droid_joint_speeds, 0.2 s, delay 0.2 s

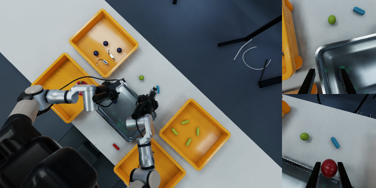R joints -57 -27 46 -83 -20 60 -48, 472 -43 94, 53 18 -83, 32 -95 0, 33. L joints -31 35 -28 -115 19 80 55, 363 145 100, 43 -11 -90, -25 -97 0, 51. Camera 410 -26 1190, 4 4 -100, 70 -72 0

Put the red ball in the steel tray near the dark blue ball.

[0.00, 0.00, 0.00, 0.00, 0.00, 0.00, 0.00, 0.60, -0.11, -0.19, 0.85, 0.83, 0.22, -0.67, 0.95, 0.06]
